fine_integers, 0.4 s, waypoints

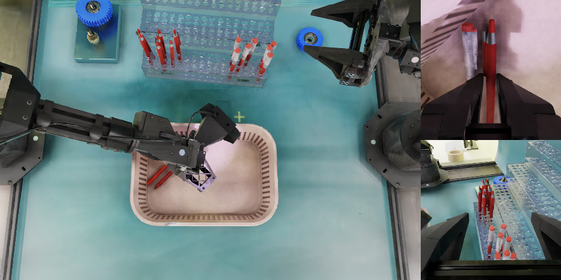R 144 -181 269, 27 96 -12, 96 -27 0, 63. L -44 57 19, 9 10 -99, -68 -72 -14, 11. Camera -161 6 793, 21 -2 -98, 0 -100 2
14427,-18126,26940,-15069,-11479,-13381,6310,-4420,5719,1865,-27964,11184,-640,1090

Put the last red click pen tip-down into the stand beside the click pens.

14357,-18106,26950,-15060,-11471,-13363,6380,-4538,5817,5449,-27842,11152,-483,0
